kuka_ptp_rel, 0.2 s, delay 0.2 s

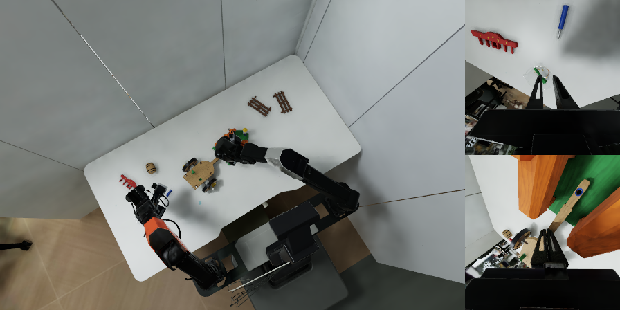R joints 41 146 -110 19 1 90, 428 61 49, 36 40 -84, -66 -53 -54, 0. L joints 13 113 -70 30 1 67, 349 411 98, 19 9 -98, -79 -58 -20, 19. Camera 119 148 1462, 20 -10 -98, -46 -89 0

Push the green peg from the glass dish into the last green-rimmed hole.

L: PTP_REL {A1 3.25, A2 1.48, A3 -2.34, A4 2.09, A5 -1.98, A6 -5.23}
L: GRIP(18.0)
